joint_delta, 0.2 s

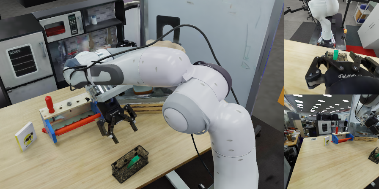R joints 28 15 -19 -97 10 62 3, 389 112 169, -76 -2 -64, -5 100 3, 88. Camera -163 508 915, 59 -50 -63, -65 -76 0

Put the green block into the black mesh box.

R500514500517498486513501
